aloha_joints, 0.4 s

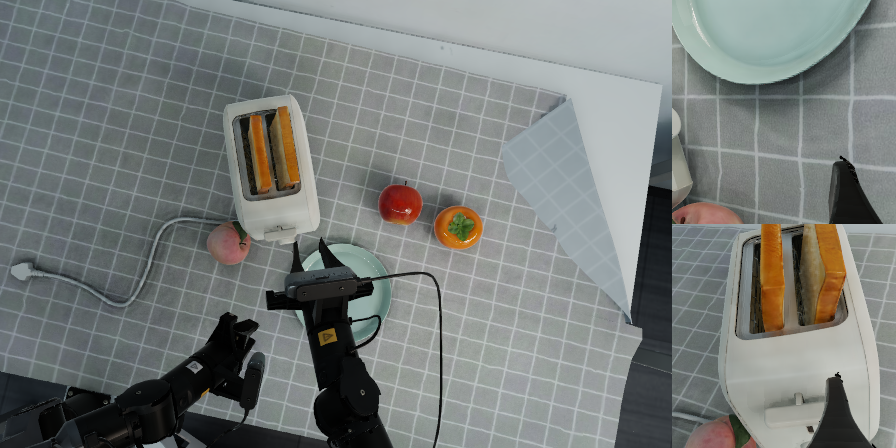R joints 37 83 -60 -42 13 59, 372 -55 229, 76 39 -51, 33 -92 -21, 32. L joints -58 85 -45 25 25 16, 215 24 89, 43 -33 -84, -89 3 -46, 28. Camera 348 -94 922, 10 2 -99, 21 -98 1
[-1.007, 1.486, -0.783, 0.444, 0.434, 0.278, 0.28, 0.650, 1.456, -1.039, -0.729, 0.234, 1.034, 0.32]

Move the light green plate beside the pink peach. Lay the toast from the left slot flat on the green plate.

[-1.094, 1.659, -0.979, 0.471, 0.565, 0.388, 0.23, 0.688, 1.603, -1.226, -0.700, 0.293, 0.988, 0.31]
